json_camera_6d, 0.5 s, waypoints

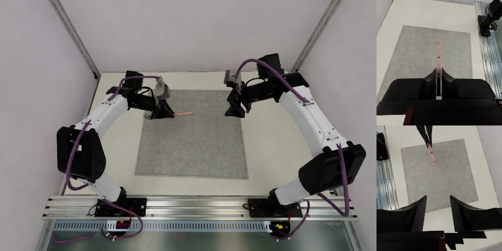R 152 -72 744, -77 15 63, 21 -86 46, 62. L -67 -48 814, 92 16 36, 7 83 -55, 10. Camera 852, -2 -51 -86
{"right": {"position": [0.152, -0.072, 0.744], "rotation": [-0.607, -0.489, -0.626, 0.214, -0.860, 0.464], "gripper": 0.062}, "left": {"position": [-0.067, -0.048, 0.814], "rotation": [0.389, -0.528, -0.755, 0.068, 0.834, -0.548], "gripper": 0.010}}

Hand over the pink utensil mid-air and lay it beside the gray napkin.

{"right": {"position": [0.199, -0.061, 0.734], "rotation": [-0.572, -0.571, -0.589, 0.310, -0.815, 0.489], "gripper": 0.066}, "left": {"position": [-0.217, -0.048, 0.821], "rotation": [0.333, -0.659, -0.675, 0.510, 0.728, -0.458], "gripper": 0.000}}
